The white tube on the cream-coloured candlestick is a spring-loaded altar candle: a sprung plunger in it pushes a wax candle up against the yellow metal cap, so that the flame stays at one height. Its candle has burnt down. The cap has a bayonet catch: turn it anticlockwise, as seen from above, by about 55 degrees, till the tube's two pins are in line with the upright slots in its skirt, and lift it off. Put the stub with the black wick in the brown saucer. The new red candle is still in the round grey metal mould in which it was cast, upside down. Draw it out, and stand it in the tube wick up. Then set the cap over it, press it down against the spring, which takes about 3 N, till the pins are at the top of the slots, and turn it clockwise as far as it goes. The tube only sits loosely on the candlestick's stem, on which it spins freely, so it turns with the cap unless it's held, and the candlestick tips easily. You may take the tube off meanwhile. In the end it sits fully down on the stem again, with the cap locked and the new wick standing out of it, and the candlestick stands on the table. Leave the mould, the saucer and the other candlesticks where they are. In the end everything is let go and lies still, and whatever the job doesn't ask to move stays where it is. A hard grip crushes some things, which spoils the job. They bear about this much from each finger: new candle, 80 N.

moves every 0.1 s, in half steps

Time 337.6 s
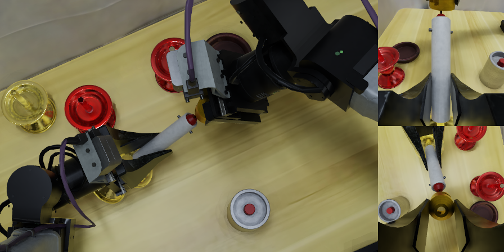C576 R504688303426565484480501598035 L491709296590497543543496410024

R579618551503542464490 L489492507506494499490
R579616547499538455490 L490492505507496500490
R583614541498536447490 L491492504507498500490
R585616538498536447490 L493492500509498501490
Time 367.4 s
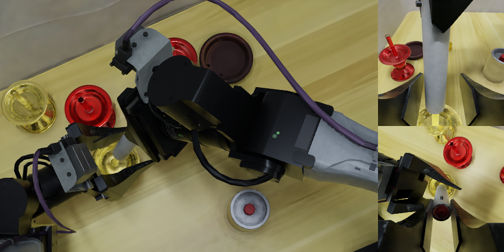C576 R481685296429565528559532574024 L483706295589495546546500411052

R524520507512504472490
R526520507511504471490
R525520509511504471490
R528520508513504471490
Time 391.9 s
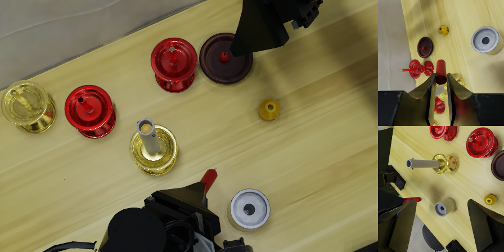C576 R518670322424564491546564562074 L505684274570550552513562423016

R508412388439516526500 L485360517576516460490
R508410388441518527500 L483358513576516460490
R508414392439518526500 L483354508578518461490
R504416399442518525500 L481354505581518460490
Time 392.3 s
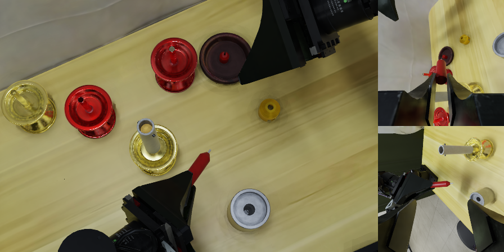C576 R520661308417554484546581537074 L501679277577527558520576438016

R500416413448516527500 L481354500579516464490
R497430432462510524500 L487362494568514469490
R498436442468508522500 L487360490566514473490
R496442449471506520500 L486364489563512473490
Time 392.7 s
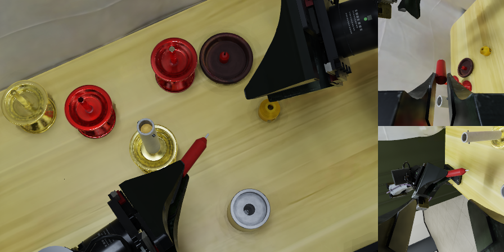C576 R521655300412545484542589516074 L498672278581506558527584453016

R498448450472504518500 L481380488560510476490
R499450452478500517500 L485394486550510479490
R498456457483498516500 L487404487547510482490
R499462464487496513500 L485408486544508482490
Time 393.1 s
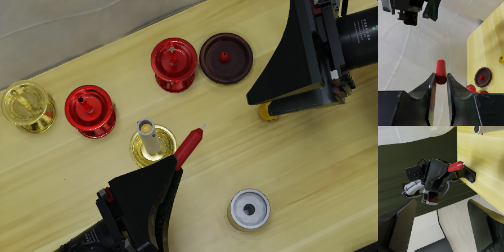C576 R521651296409539484539592505074 L496666279583491555532589466016

R499466467490496513500 L482412487544506482490
R499468467493494512500 L483416485541506483490
R501470468495494511500 L486418484537506485490
R502472471498492511500 L484420483537506485490
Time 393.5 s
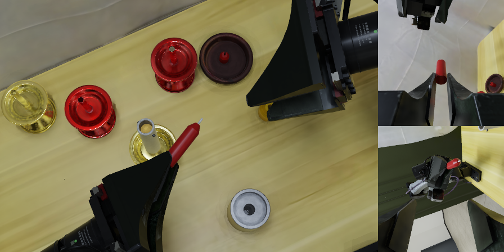C576 R520650295409537484538593501074 L495662279583481552536590474016

R502474473498492511500 L482422484537504485490
R502476473501492510500 L483432485531504488490
R502478473501492510500 L486436484526502492490
R502478473501492510500 L490438482523502493490
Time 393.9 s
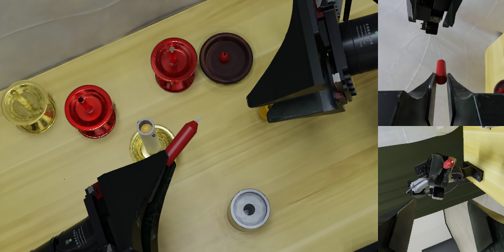C576 R520649294408536484536593500074 L494660278584475549538590480016

R502480478502492508500 L491444485519500495490
R501488487500494504500 L491448488518500494490
R499496494 L490452489515500495490
L490454489515500495490
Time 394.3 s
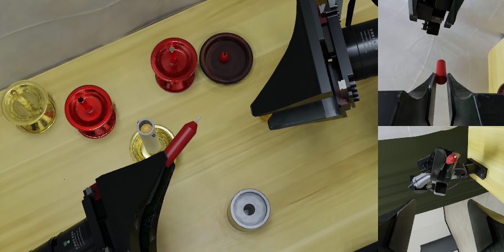C576 R520647292408533481533594502074 L494658278584473548539590482016

L492460490512500496490
L496466491511500497490
L500476496507500500490
L500486500
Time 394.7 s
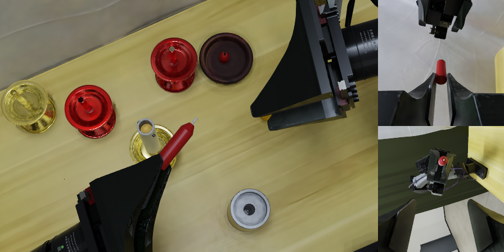C576 R520647291408533481533594502074 L493654276583469546541590487016

L501494503
L500502504
L500506504
L500504504
L500506504
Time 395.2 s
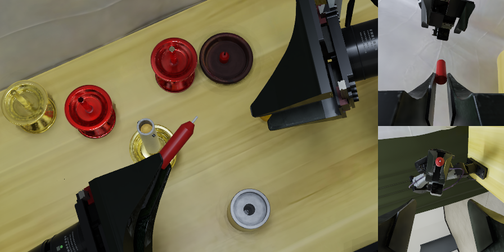C576 R520647291408533481533594502074 L493653276583469546541590488016

L500506504
L501506503
L501506503
hold
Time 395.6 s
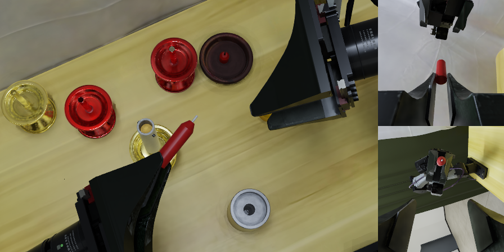C576 R520647292408533481533594501074 L493653277583470546540590486016

hold
hold
hold
R491502499
R482506498
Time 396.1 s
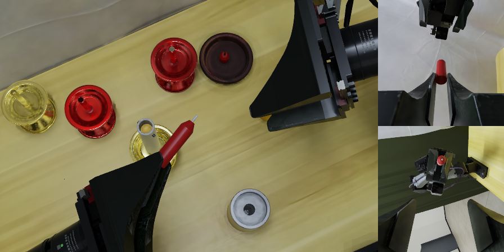C576 R520647291408533480534594501074 L493653277583470546540591487016

R463512496499502502500
R446520500498506503500
R432526500496508502500
R430520504500512504500
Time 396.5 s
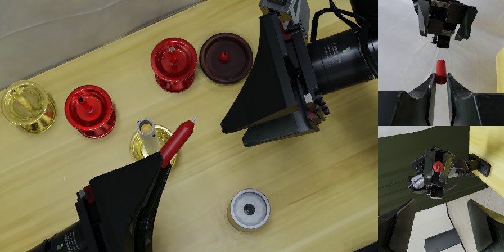C576 R512651287409534476535594498074 L493653277583470546540591487016

R449506511503512507500
R453506516503514507500
R456508518503512507500
R457512513504510505500
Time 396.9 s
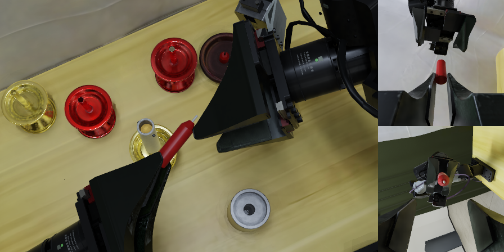C576 R505651286408532477534594498074 L493653277583470546540591487016

R460516515502510504500
R464516516502510504500
R469516516502508504500
R472514515503508502500
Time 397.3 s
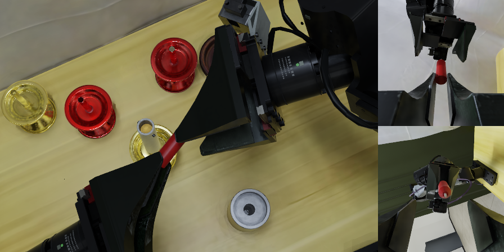C576 R501653286408532478533594498074 L493653277583470546540591487016

R476512516503508502500
R476512513503508502500
R477510511502508504500
R480510513502506504500
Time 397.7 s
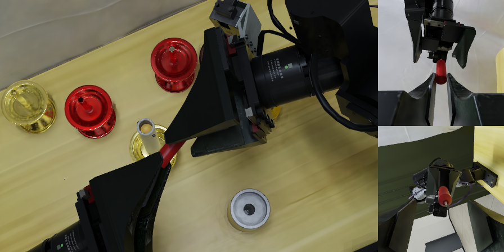C576 R498653285408532478534594498074 L493653277583470546540591487016

R484510514502506504500
R488510516503506502500
R491510515503506502500
R492508514503506502500
